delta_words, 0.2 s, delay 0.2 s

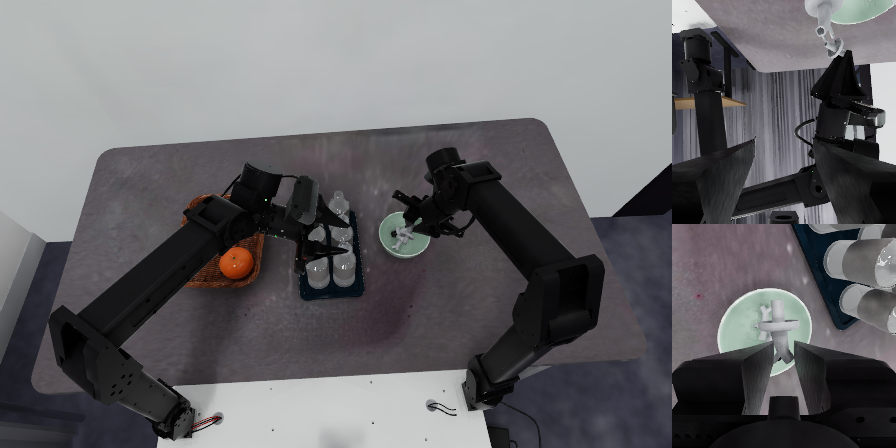R 161 768 451, -31 94 17, -84 -35 40, 16. L 3 638 352, 91 42 -4, 6 -5 100, 50. Camera 920, -1 86 51, 100 1 0

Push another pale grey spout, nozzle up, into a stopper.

R left 20 up 25 near 16 tipaway 7 ccw 20 tipleft 5 close 16 L down 1 near 2 cw 1
